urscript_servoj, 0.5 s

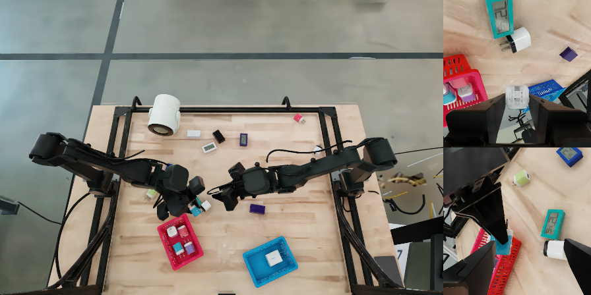R joints 8 99 58 9 7 55, -49 28 151, 1 86 -51, 64 -40 -66, 54. L joints -9 80 44 -14 13 52, -95 113 110, -33 -58 -74, 48 -78 40, 28. Camera -292 21 1027, 43 0 -91, 0 -100 0
servoj([0.1428, 1.7260, 1.0179, 0.1618, 0.1242, 0.9555]) # right
rq_move(84) # right
servoj([-0.1521, 1.3967, 0.7643, -0.2440, 0.2351, 0.9076]) # left
rq_move(165) # left

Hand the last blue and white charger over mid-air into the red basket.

rq_move(82) # right
servoj([-0.1445, 1.4078, 0.8507, -0.5400, 0.4925, 0.8526]) # left
rq_move(255) # left
